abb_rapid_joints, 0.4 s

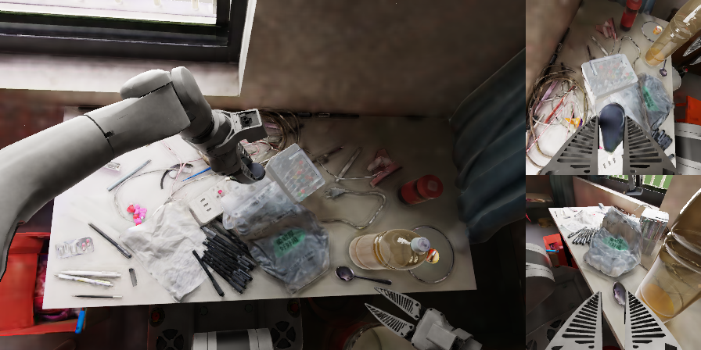R joints -141 -52 42 -103 28 33 40, 201 -353 104, 50 61 -61, 83 -54 13, 39. L joints -54 26 118 -81 -76 40 -45, 512 -28 214, -11 -45 -89, -96 -17 20, 41. Camera 300 69 1020, 24 -15 -96, -4 -99 15
T_ROB_R: MoveAbsJ [-141.1,-52.3,41.5,-103.1,28.0,32.9,40.1], vmax, fine, tool0;
T_ROB_R: g_MoveTo 38.6;
T_ROB_L: MoveAbsJ [-54.2,26.0,117.9,-80.9,-75.7,40.3,-45.2], vmax, fine, tool0;
T_ROB_L: g_MoveTo 41.5;

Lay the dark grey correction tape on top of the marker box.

T_ROB_R: g_MoveTo 39.6;
T_ROB_L: MoveAbsJ [-53.0,16.4,112.5,-76.0,-78.8,48.3,-39.1], vmax, fine, tool0;
T_ROB_L: g_MoveTo 30.8;
